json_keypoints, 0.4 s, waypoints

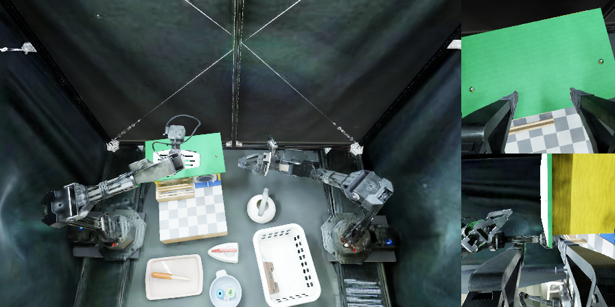R 247 -26 224, 13 99 0, 0 0 -100, 36. L 224 190 313, 57 -1 -82, -2 -100 0, 59. Camera -218 11 1244, 44 0 -90, 2 -100 0
{"right": {"points": [230.8, -144.8, 224.0, 246.4, -25.9, 252.5, 246.6, -25.7, 196.3]}, "left": {"points": [156.0, 191.6, 411.5, 223.5, 150.2, 313.0, 225.1, 229.4, 312.8]}}

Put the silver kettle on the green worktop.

{"right": {"points": [261.3, -189.6, 234.8, 276.7, -70.6, 263.4, 277.1, -70.5, 207.1]}, "left": {"points": [132.7, 131.3, 382.6, 201.0, 87.8, 285.4, 205.6, 167.5, 285.7]}}
